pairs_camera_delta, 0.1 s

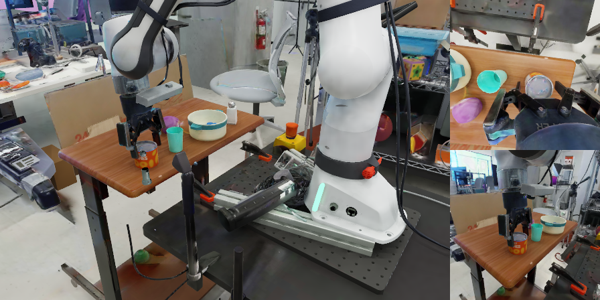R -211 5 987, 13 92 37, -50 38 -78, 87. Camera 509, 0 -88 -47

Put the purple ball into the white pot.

position x=-3 y=-7 z=+4 rotation rx=+1.1 ry=+0.9 rz=-0.6 grip=+1
